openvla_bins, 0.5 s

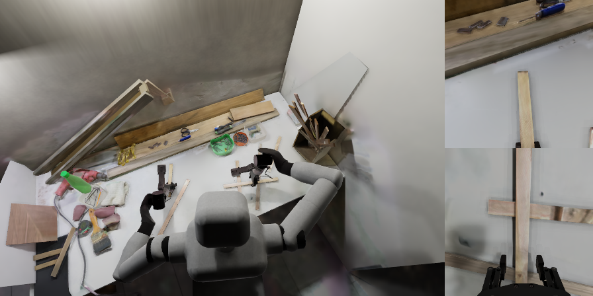R 173 192 1352, -12 52 85, -14 -85 51, 44. L -318 218 1381, -2 -17 99, 100 -5 1, 20. Camera 1311, -2 -51 -86

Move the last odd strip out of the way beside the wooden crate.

128 136 142 128 127 126 159 130 121 112 126 129 128 123
